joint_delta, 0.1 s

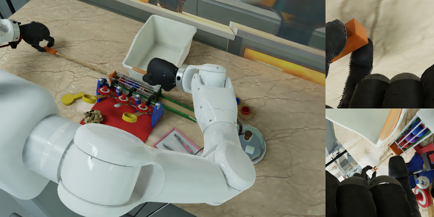R joints -50 -51 36 -75 -117 -33 -52, 486 -66 140, 28 31 -91, -8 -94 -34, 38, tips -32 -119 197, -24 -169 191, -18 -125 116, -7 -127 104, 11 -118 94. L joints 64 -44 -67 -41 72 -41 13, 512 469 31, -1 -33 -94, 100 -2 0, 15, tips -7 143 202, -6 160 188, -20 130 109, -8 128 98, 9 125 91. Camera -151 -400 964, 52 26 -81, 44 -90 0

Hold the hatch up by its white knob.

R524504471479437515505497 L498504509500498502501485t500500500i500500500
